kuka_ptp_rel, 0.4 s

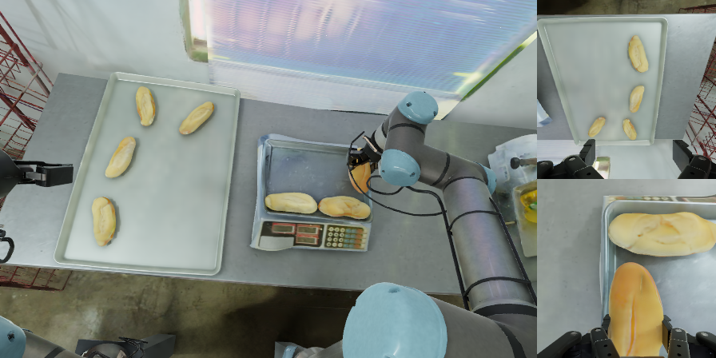R joints 74 -75 99 -115 -90 -17, 582 -329 161, 0 0 -100, -2 100 0, 56. L joints 71 -127 112 -103 -81 -16, 376 362 432, 49 0 -87, 1 100 1, 88. Camera 165 26 972, 40 -9 -91, 6 -99 13

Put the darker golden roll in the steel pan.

R: PTP_REL {A1 0.00, A2 0.58, A3 0.62, A4 -1.20, A5 0.00, A6 0.00}
R: GRIP(55.7)
